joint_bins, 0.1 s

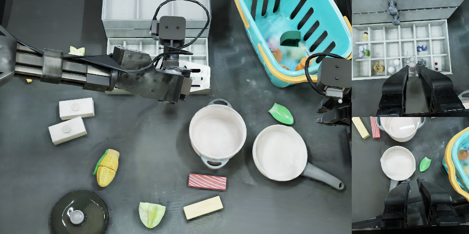R joints -6 -51 59 -2 54 4, 23 -273 147, 7 45 -89, 99 -16 0, 11. L joints 5 30 -3 37 66 -102, 148 6 58, 55 1 -84, 0 -100 -1, 11. Camera -254 -2 850, 36 -1 -93, 0 -100 1

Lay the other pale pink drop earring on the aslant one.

128 128 128 128 128 128 42 128 130 129 129 125 126 0
